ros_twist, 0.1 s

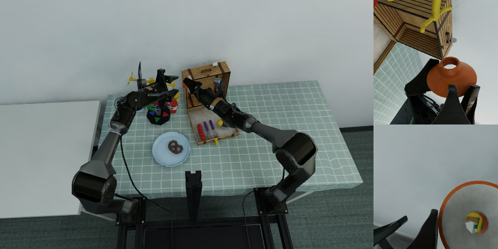R 409 14 311, 77 63 1, 27 -31 -91, 75. L 380 74 354, 66 -63 -42, 49 -7 87, 46. Camera -155 49 981, 50 -1 -87, -7 -100 -2

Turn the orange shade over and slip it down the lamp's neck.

right_twist: {linear: {x: 0.006, y: -0.005, z: 0.029}, angular: {x: 0.31, y: 0.10, z: 0.02}}
right_gripper: {position: 0.034}
left_twist: {linear: {x: 0.000, y: 0.000, z: 0.000}, angular: {x: 0.01, y: 0.03, z: 0.02}}
left_gripper: {position: 0.046}
